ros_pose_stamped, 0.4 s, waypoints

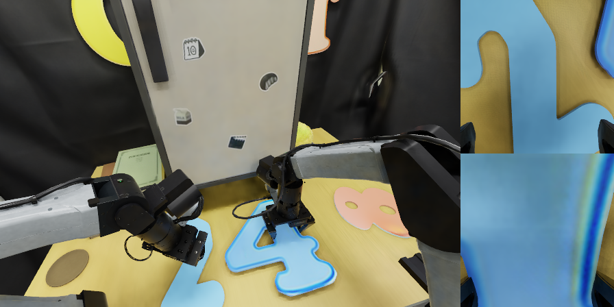R 288 -82 26, -3 -2 -100, 31 -95 1, 81. L 172 172 101, 29 -9 -95, -23 -97 3, 87. Camera -81 0 550, 82 14 -56, 12 -99 -7
right_pose: {position: {x: 0.2876, y: -0.0816, z: 0.0256}, orientation: {x: 0.987, y: 0.158, z: -0.017, w: 0.009}}
right_gripper: {position: 0.0811}
left_pose: {position: {x: 0.1722, y: 0.1716, z: 0.1015}, orientation: {x: 0.982, y: -0.110, z: 0.153, w: 0.030}}
left_gripper: {position: 0.0874}

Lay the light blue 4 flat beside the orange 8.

right_pose: {position: {x: 0.2904, y: -0.0771, z: 0.0197}, orientation: {x: 0.985, y: 0.171, z: -0.009, w: 0.005}}
right_gripper: {position: 0.0404}
left_pose: {position: {x: 0.1721, y: 0.1717, z: 0.1013}, orientation: {x: 0.982, y: -0.110, z: 0.153, w: 0.030}}
left_gripper: {position: 0.0882}
